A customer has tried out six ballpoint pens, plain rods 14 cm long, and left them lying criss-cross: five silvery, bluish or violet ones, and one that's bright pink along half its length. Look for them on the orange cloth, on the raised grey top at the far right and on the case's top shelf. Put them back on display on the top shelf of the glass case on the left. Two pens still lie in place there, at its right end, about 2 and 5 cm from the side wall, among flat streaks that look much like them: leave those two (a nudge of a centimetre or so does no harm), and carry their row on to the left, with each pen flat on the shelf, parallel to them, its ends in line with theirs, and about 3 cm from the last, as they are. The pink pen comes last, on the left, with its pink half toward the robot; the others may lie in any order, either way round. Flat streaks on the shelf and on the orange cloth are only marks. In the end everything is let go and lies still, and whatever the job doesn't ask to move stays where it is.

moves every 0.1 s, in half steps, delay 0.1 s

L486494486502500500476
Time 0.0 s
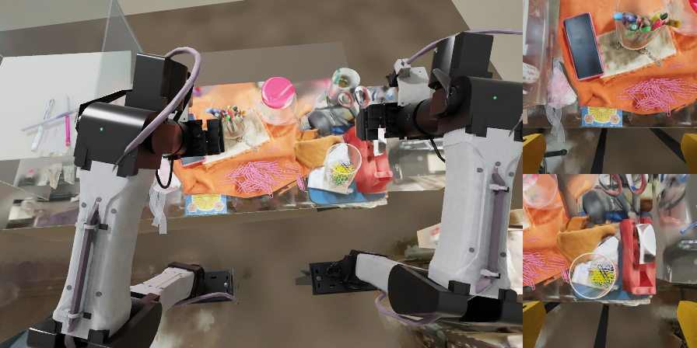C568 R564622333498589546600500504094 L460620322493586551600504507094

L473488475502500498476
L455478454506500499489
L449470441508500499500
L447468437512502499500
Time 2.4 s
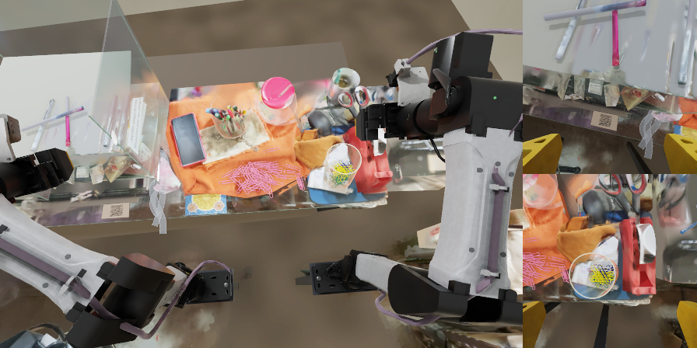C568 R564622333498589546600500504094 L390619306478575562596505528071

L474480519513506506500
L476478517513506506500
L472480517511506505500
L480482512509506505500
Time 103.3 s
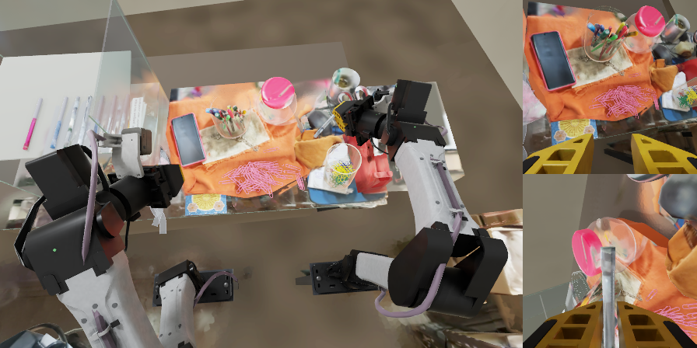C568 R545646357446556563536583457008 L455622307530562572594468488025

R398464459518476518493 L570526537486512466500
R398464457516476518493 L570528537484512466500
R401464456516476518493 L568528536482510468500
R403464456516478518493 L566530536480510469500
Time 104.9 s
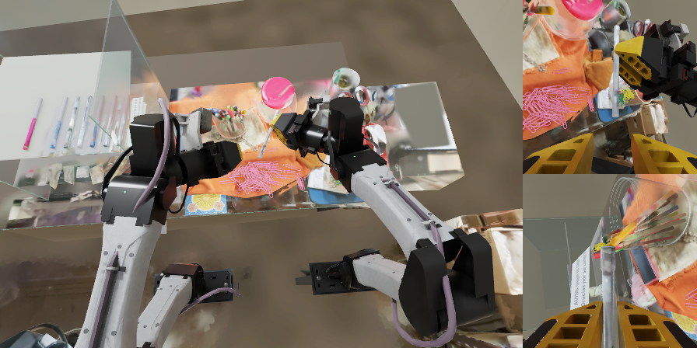C568 R507642346420534549529594482008 L483632320561555557575436481025

R481472476509494507493 L517516512493504495500
R481476476509496507493 L517516512493504495500
R481474476509496507493 L519514512495506495500
R485478476507496505493 L517512510495506495500
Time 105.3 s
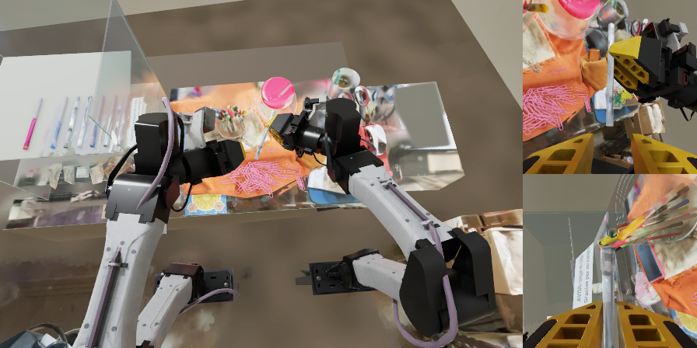C568 R504641345418531548527595484008 L484632321562554556574435481025

R490478481505498505493 L513512510494504497500
R494478483507498505493 L511512507496504498500
R494478483508498503493 L511510509
R494478481508498503493 L509512509
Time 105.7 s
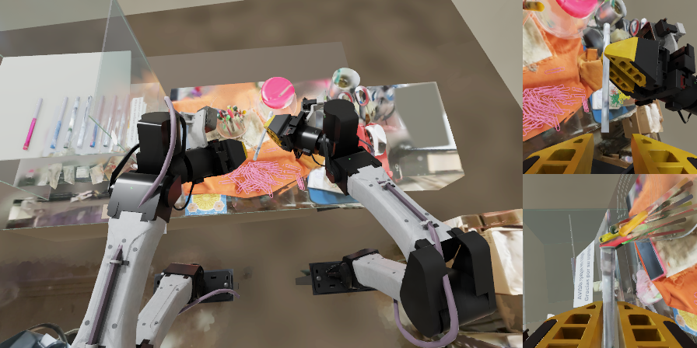C568 R504641345418531548527595484008 L485633321563554556573434482025

R494478481508498503493 L509510507
R498480484506498503493 L507508505
R499482492506500503493 L506504503
R498490496
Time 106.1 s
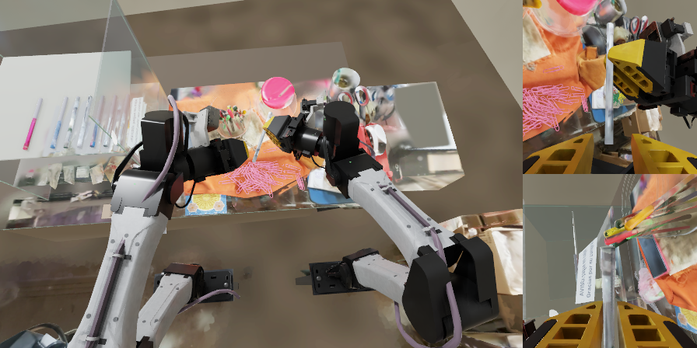C568 R504639343417529548526596487008 L486634322564555554572434482025

hold
hold
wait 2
L509510507
L518518514
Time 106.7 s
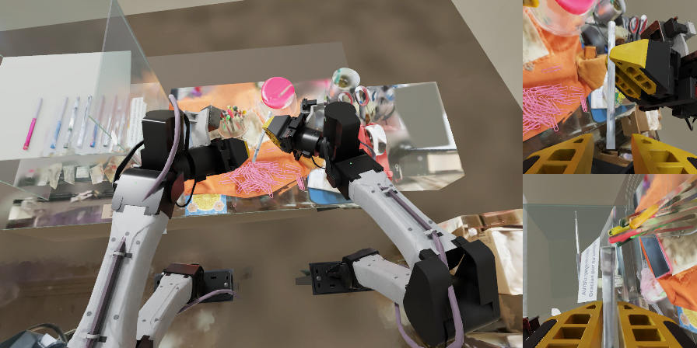C568 R503639343417529548526596487008 L486634322564554554572433481025

L524528517
L522530519496498502500
L510524515496496503500
L506520515498494504500
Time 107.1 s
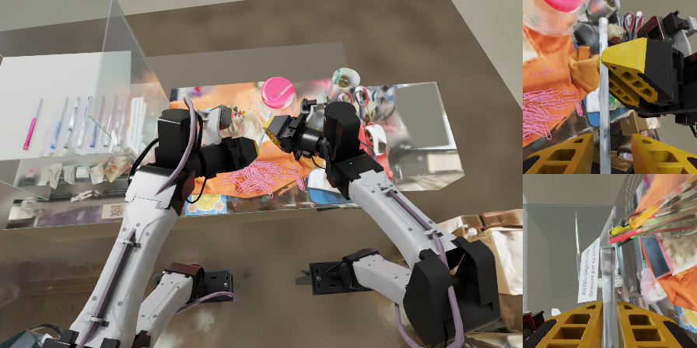C568 R503639343417529548526596487008 L491637325567553552571433478025

L506516515500494502500
L506516513500494502500
L505518513498494504500
L505516513498494504500
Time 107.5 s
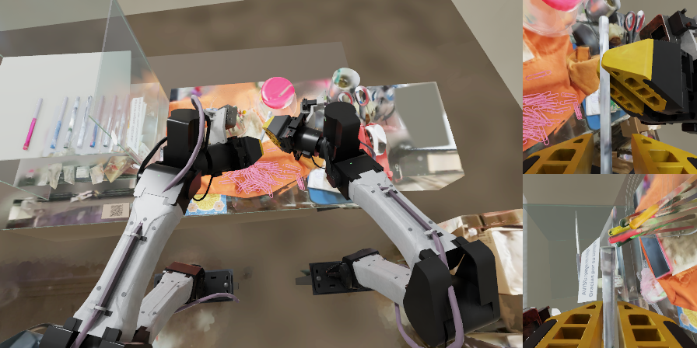C568 R503639343417529548526596487008 L494639326567553552570433478025

L505512513498494504500
L503512512498494504500
L501510512500494504500
L497508510500494502500
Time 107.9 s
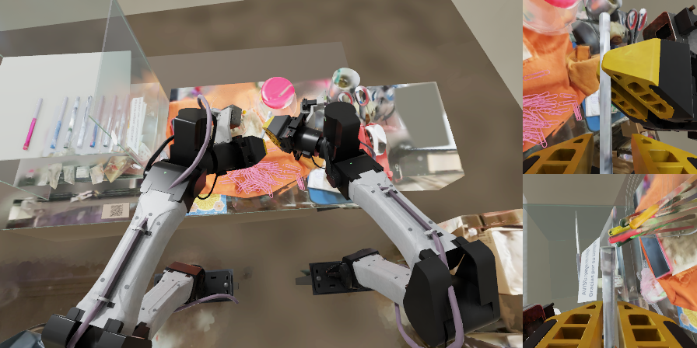C568 R503639343417529548526596487008 L496641328567553552571433479025

L495506507
L493506505
L495504505
L493504505
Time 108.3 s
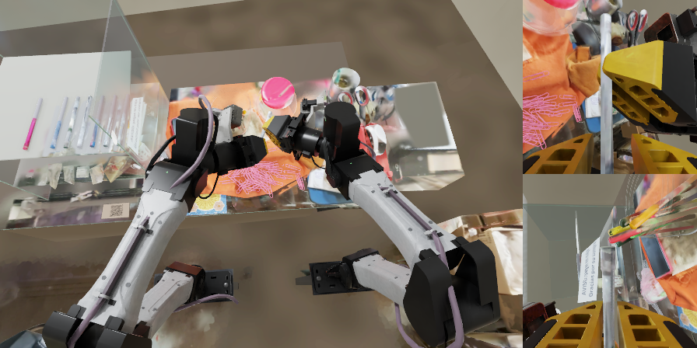C568 R503639343417529548526596487008 L496641328567553552571432479025

L493504505
L495504505
L496502503
hold
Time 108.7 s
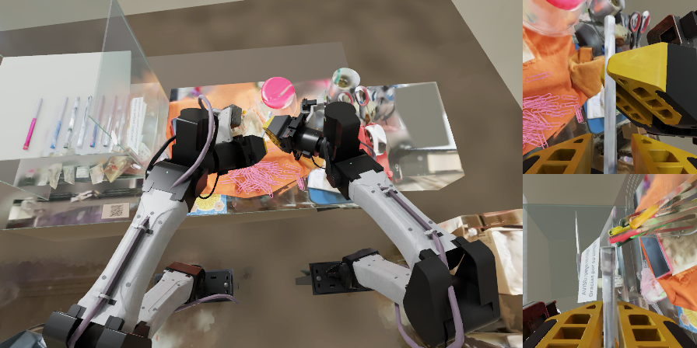C568 R503639343417529548526596487008 L495642328565554553572433480025

hold
hold
hold
L500500500500500500474
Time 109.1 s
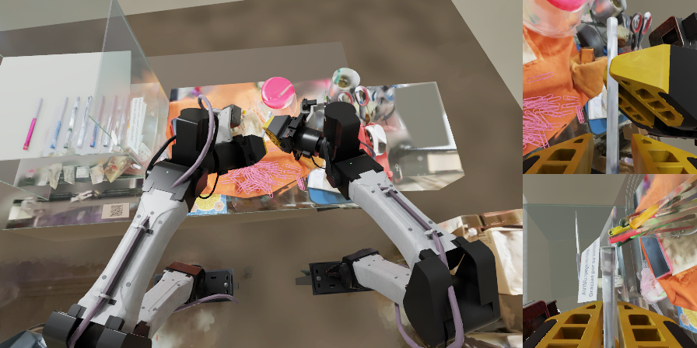C568 R503639343417529548526596487008 L495642329565554553572433480025

L500500500500500500474
L500500500500500500492
L500500500500500500492
L500500500500500500492
R504500498500500500533
R507498495500500500533
